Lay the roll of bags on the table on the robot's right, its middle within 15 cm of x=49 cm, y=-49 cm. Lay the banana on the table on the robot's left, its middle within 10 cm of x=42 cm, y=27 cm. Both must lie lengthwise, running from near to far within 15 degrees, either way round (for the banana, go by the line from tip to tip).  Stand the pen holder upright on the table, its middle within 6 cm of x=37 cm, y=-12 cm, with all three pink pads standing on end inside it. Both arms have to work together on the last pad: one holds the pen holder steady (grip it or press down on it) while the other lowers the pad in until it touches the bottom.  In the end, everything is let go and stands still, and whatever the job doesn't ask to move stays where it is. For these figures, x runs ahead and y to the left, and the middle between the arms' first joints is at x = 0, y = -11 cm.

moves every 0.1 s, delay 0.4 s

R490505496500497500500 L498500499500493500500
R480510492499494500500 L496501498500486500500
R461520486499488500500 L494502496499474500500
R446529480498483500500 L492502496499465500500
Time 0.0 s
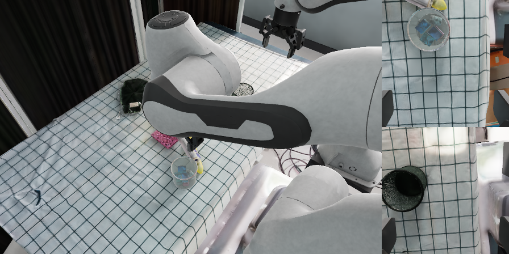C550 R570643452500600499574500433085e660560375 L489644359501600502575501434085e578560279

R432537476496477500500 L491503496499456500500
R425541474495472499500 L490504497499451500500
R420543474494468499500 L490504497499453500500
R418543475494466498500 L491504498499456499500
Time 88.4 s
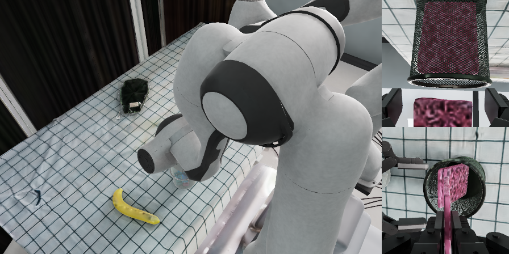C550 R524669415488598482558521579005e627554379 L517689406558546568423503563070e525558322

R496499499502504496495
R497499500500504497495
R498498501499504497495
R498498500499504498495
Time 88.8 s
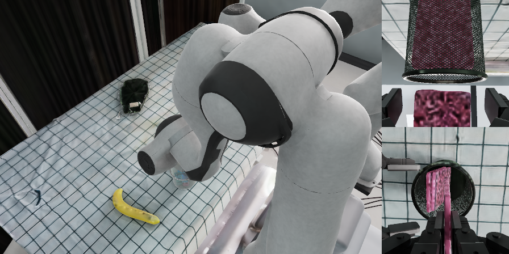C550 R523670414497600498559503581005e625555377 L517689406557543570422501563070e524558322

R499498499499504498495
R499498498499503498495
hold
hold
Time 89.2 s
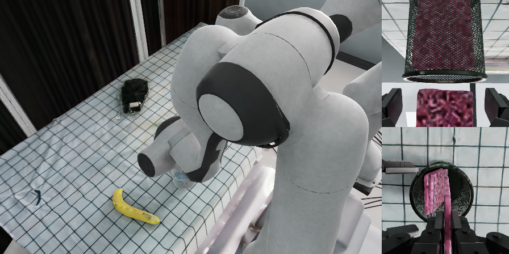C550 R522670414499600501560500580005e624555377 L517689406557542571422500563070e524558322

hold
hold
hold
hold
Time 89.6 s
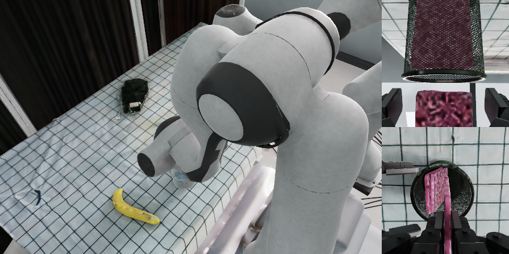C550 R522670414500600500562500578005e623554378 L517689407557542571422500563070e524558322

L500501500500500500474
L500503500500500500474
L500506500500500500477
L500507500500500500487
L499509501
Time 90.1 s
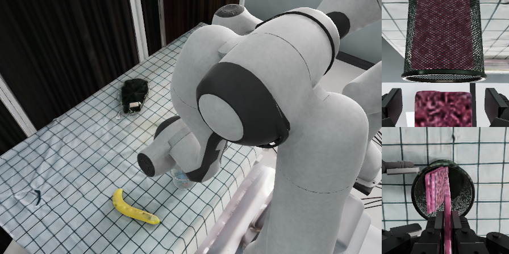C550 R522670414501600500562500578005e623554379 L517689407557542571422500563069e524558322

L498510501
L498510501
L498512500
L497510500
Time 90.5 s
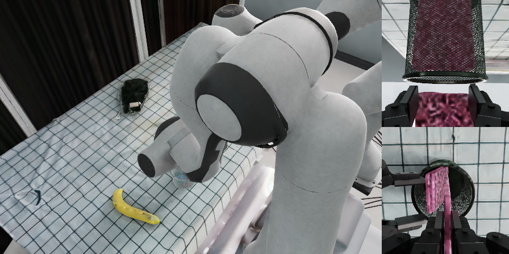C550 R522670414501600500562500578005e623554379 L517689407557542571422501563044e523559322

L497510500
L497510499
L497511499
L497512499
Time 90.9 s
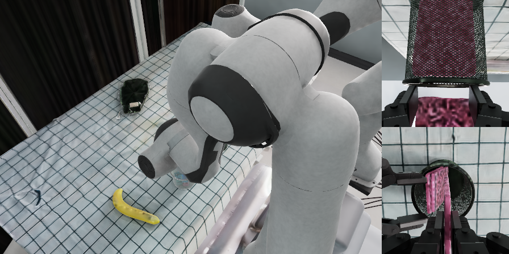C550 R522670414501600500562500578005e623554379 L517690407558541571422501563044e521560323

L497512499
L497513499e496502502
L497513499e496502502
L497513499e497502502
L497513499e497501501
L497514499499499503500e498501501
L497514499498499503500e498501501
R500502502 L497514499498500503500
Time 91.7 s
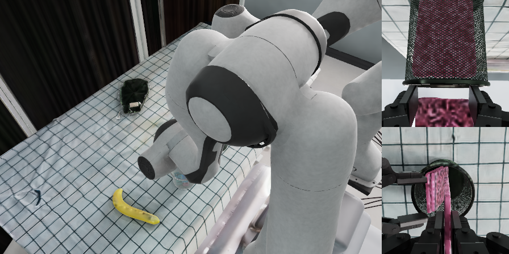C550 R522670414501600500562500578005e623554379 L517691407558540571422501563044e520560323

R499504502 L497513499498500503500
R499506503 L497513499498500503500
R498509502 L497513499498500503500
R497509502 L497513499498500503500
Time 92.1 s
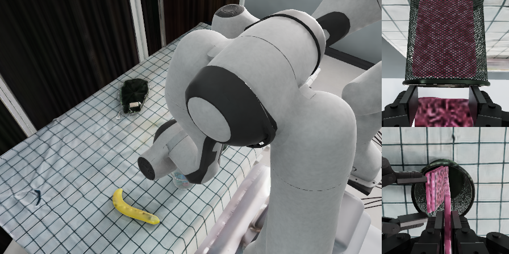C550 R522670414501600500562500578005e623554379 L517691407558539571422501563044e520560323

R495511501 L497514499498500503500
R494513500 L497514499498500503500
R494514500 L497514499498500503500
R495515499 L497514499498500503500
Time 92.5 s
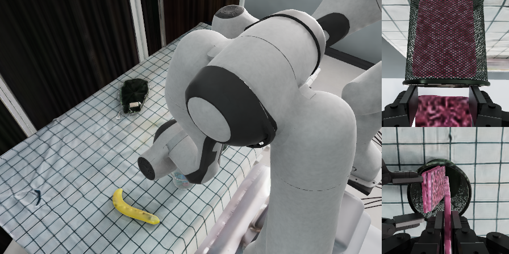C550 R523670415502600501562498579005e623554379 L517691407558539571422501563044e520560323

R495515499 L497514499498500503500
R495512499 L497514499498500503500
R495512499 L497514499498500503500
R495512500 L497514499498500503500
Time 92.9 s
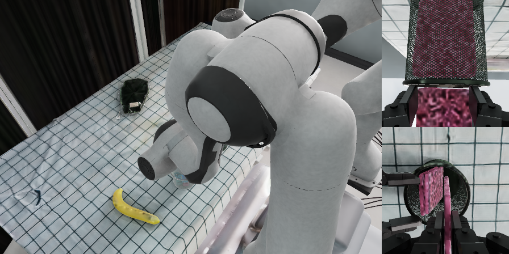C550 R523673415502600501562498579005e622554380 L517691407558539571422501563044e520560323

R495513500 L497514499498500503500
R495514500 L497513499498500503500
R495515500 L497513499498500503500
R495513500 L497513499498500503500
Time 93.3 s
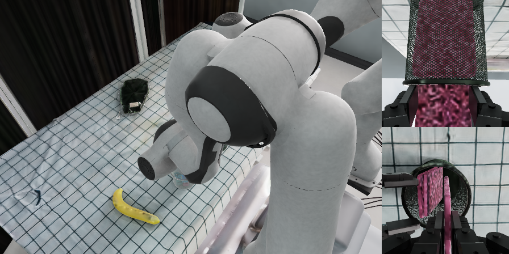C550 R523675415502600501562498579005e620554382 L517691407558539571422501563044e520560323

R495513499 L497513499498500503500
R495513499 L497513499498500503500
R495513499 L497513499498500503500
R496514499 L497513499498500503500
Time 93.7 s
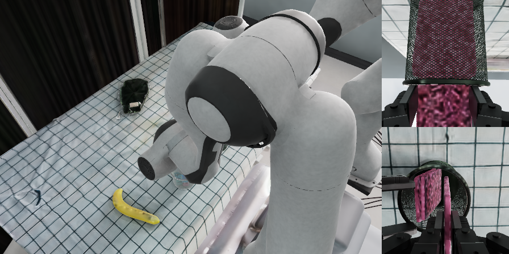C550 R523678416502600502562497579005e619554384 L517691407558539571422501563044e520560323

R496514500 L497513499498500503500
R496513499498501502495 L497513499498500503500
R495513499498501502495 L497513499498500503500
R495513498498501502495 L497513499498500503500
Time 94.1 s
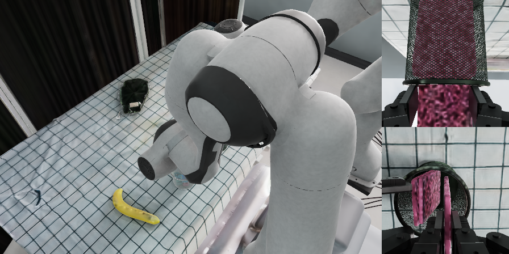C550 R523680416502600502562497579005e618554387 L517691407558539571422501563044e520560323

R495514498498501502495 L497513499498500503500
R495514498498501502495 L497513499498500503500
R496515498497501502495 L497513499498500503500
R495512498497501502495 L497513499498500503500
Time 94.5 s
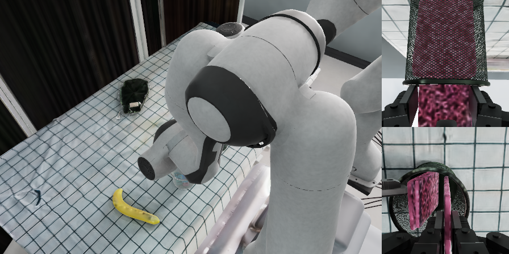C550 R524683417502600502561497579005e617553389 L517691407558539571422501563044e520560323

R495513497497501502495 L497513499498500503500
R495513497498501502495 L497513499498500503500
R495514496498501502495 L497513499498500503500
R495515496498501502495 L497513499498500503500
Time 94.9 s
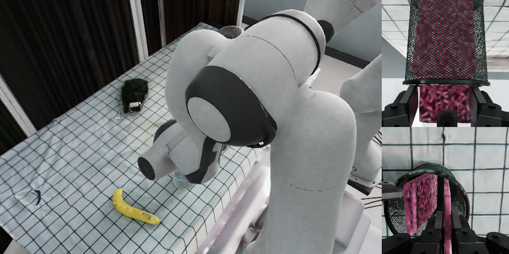C550 R524686417503600502561497579005e615553393 L517691407558539571422501563044e520560323

R495515496497501502495 L497513499498500503500
R495513496497501502495 L498514499498500503500
R495513496497501502495 L498514499498500503500
R495513496497501502495 L497514499498500503500
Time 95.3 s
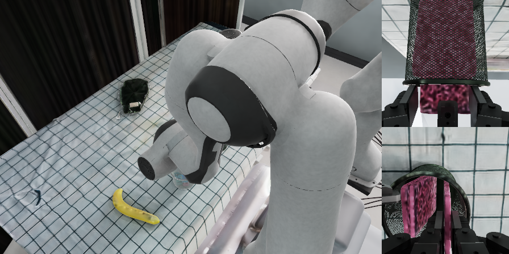C550 R524688417503600502561497579005e614554397 L517691407558539571422501563044e520560323

R495514496497502502495 L498514499498500503500
R496515497497502503495 L498514499498500503500
R496515497496502503495 L498514499498500503500
R496513497496502502495 L498514499498500503500
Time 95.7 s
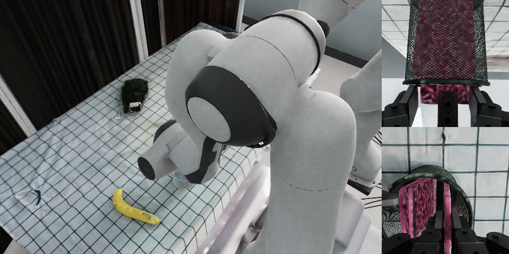C550 R524691417503600503561496579005e612554401 L517691407558539571422501563044e520560323

R496513497497501502495 L498514499498500503500
R495513496497501502495 L498514499498500503500
R495514496497501502495 L498514499498500503500
R495515496497502502495 L498514498498500503500
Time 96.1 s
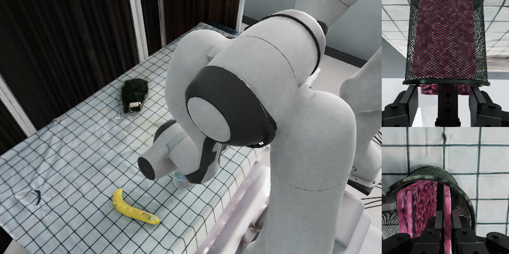C550 R524693417502600502561497579005e611555406 L517691407558539571422501563044e520560323

R495515495497502502495 L498515498498500503500
R495516495497502502495 L498515498498500503500
R495516495497501502495 L498515498498500503500
R500500500500500500495 L498515498498500503500
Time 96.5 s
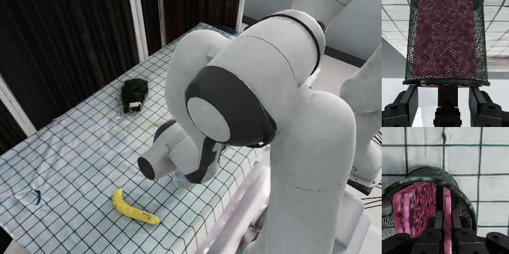C550 R524696417502600502561497579005e610555410 L517691407558539571422501563044e520560323

R500500500500500500495 L498515498498500503500
L498515498498500503500
L498514498498500503500
R500500500500500500514 L498514498498500503500
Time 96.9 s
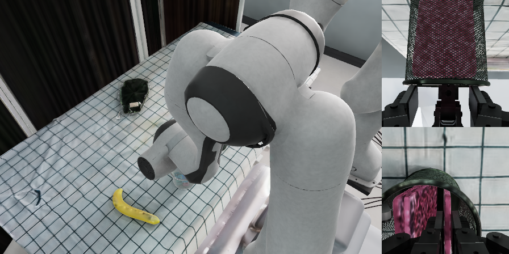C550 R523697417502600503561496579006e609556412 L517691407558539572422501563044e520560323

R500500500500500500506 L498514498498500503500
L498514498498500503500
R501500501 L498515497498500503500
R502493500 L498514497498500503500
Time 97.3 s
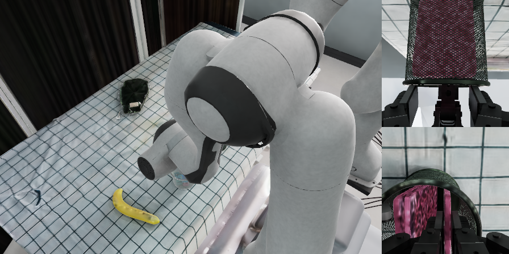C550 R523697417502600504561496579006e609556412 L517691407558539572422501563044e520560323

R502485499 L498514497498500503500
R502472498 L498514497497500503500
R502461499 L498514497497500503500
R502450501 L498508497497500503500
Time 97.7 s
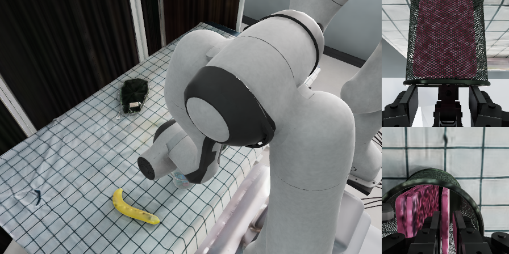C550 R523697417501600504561496579011e609556411 L517691407558539572422501563044e520560324

R502443502503499500500 L498502496497500503500
R501444500503498500500 L497491495497500503500
R500448499503498501500 L496480494497500503500
R500460498 L489474485497500503500
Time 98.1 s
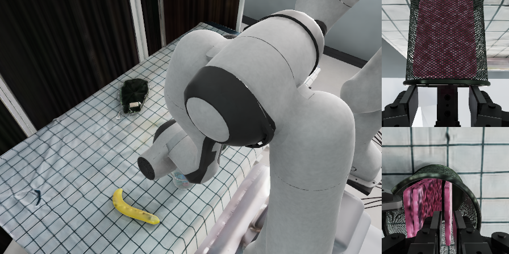C550 R523691417502600501562498578011e612554402 L517691407558539572422501563044e520560324

R501470497 L485471476497500502500
R501483496 L485473469
R501492496 L486478465
R500497495497499500500 L491483470
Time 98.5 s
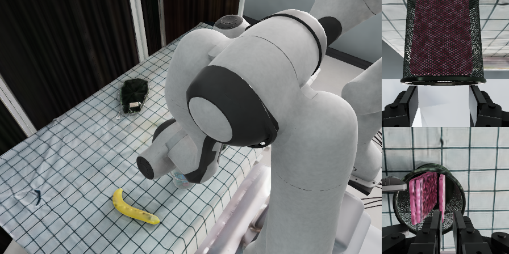C550 R523676418502600504562496579011e620554384 L515689407557540572422499562044e521560323

R500499495496499500500 L496487475498501498500
R499499495496499500500 L502489483498501498500
R499499494497499500500 L505491489497502498500
R498499495 L507492492497502498500
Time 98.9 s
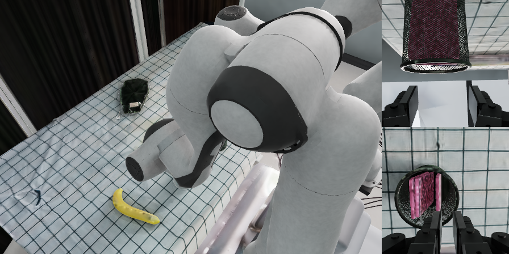C550 R524670418501600506561494579011e624554379 L509684401555542572421497562044e526557319

R498499496 L507492493497502498500
R498499497 L507492493498502498500
L506492493498502499500
L505493494
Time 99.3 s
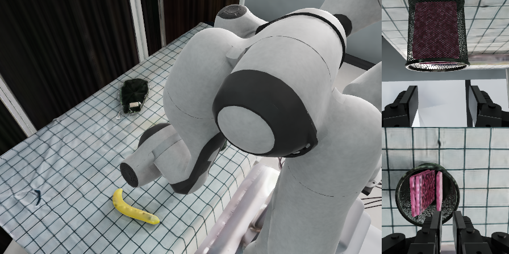C550 R524670418501600505561495579011e624554379 L507683398555541573421497561044e527556317

L503494495
L502496497
L501499498
hold
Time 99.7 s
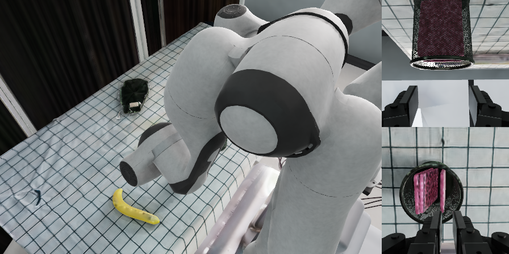C550 R524670417501600504561496579011e624554379 L508682397557541571422499563044e528556317

hold
L500502501
L500501502
L500501502
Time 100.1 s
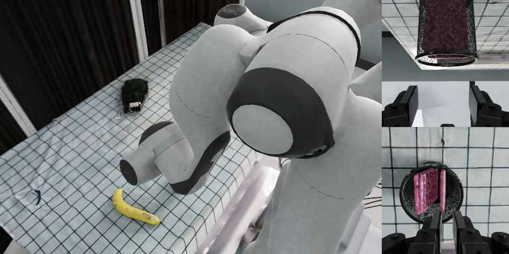C550 R524669417501600504561496579011e624554379 L508681396557542571422500563044e530555316

L500501502
L500501502
L500501502
L499501502
L499501501
L499501501
L499501501
L499501501
L498501501
L498501501
L498500501
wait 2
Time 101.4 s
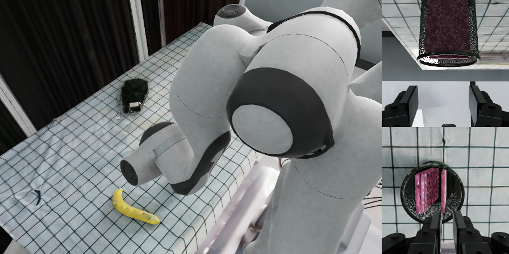C550 R523670417501600503561496579011e624554379 L509681396557542571422500563044e530555316

hold
hold
hold
hold
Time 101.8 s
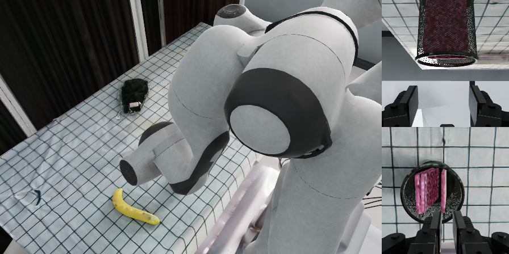C550 R523670417501600503561496579011e624554379 L508681396557542571422500563044e530555316

hold
hold
hold
hold
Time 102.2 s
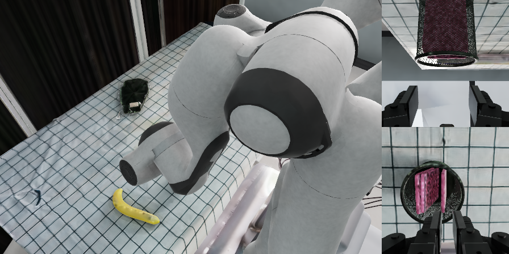C550 R523670417501600503561496579011e624554379 L508681396557542571422500563044e530555316

hold
hold
hold
hold
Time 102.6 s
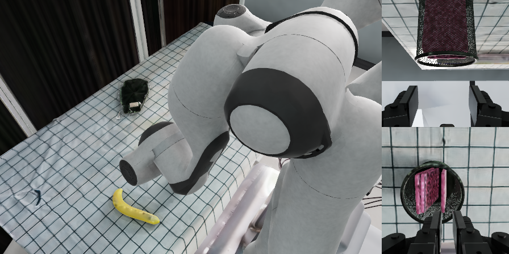C550 R523670417501600503561496579011e624554379 L508681396557542571422499563044e530555316

hold
